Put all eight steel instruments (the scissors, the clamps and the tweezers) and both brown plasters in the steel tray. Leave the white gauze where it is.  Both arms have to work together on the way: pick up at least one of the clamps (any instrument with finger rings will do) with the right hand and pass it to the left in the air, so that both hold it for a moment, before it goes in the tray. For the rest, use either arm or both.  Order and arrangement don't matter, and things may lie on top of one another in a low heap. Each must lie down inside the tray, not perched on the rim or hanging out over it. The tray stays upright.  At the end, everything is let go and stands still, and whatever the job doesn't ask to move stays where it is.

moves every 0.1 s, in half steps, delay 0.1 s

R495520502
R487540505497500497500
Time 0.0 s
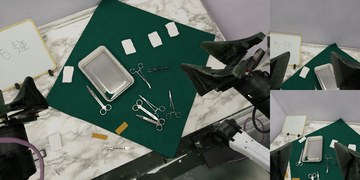C577 R534595290428494569566525571088 L429602278464489593592478534088

R479566509492500488494
R471576512488500482494
R478560512489502485500
R476574516484502476494
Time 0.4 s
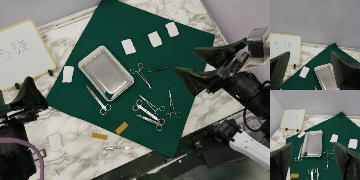C577 R530605291427502568566526570083 L429602278464489593592478534088

R476586516479504467494
R480574511480502470495
R480580511477502467493
R485576511477502467494
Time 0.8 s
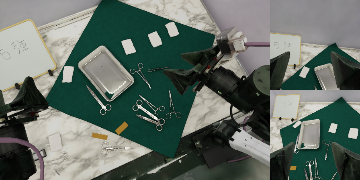C577 R526618293429522567570524567075 L429602278464489593592478534088

R487550505485502474500
R485550505484500472493
R484554506482500471494
R486538507488500478495
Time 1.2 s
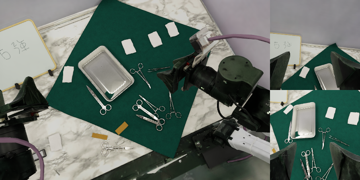C577 R524629294434540563574521564065 L429602278464489593592478534088

R484552508484500472493
R483562504481500468494
R485544505487500475500
R484554506484500472494
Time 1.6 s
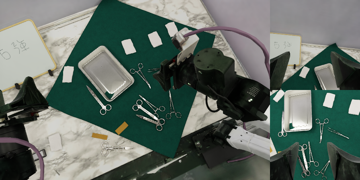C577 R520640296441557557576516562060 L429602278464489593592478534088

R485560505480500470494
R486542507486502477495
R482554506481500473493
R486562503480500470493
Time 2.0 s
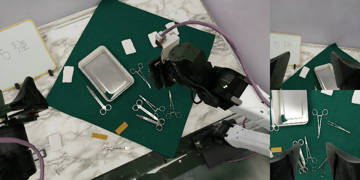C577 R519650296450570551578512561052 L429602278464489593592478534088

R485544505484500476495
R483556504481502473494
R487562501478502469494
R486544503484502476495
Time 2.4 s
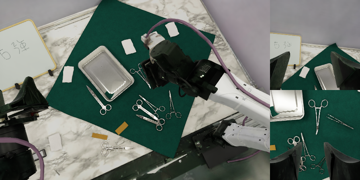C577 R516659297461582542579507560043 L429602278464489593592478534088

R486558503481502473493
R492564499480502470494
R489550500483502473500
R492554499485502479500
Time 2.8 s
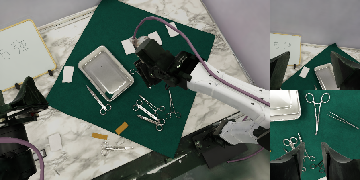C577 R513670299472590533580503560036 L429602278464489593592478534088

R498546495490502483500
R496538498494502489500
R494534500496502490500
R493522501499500493500
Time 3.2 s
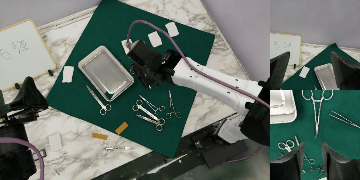C577 R514678298480594527580500560036 L429602278464489593592478534088

R490516502
R490512504
R490512504
R492518503
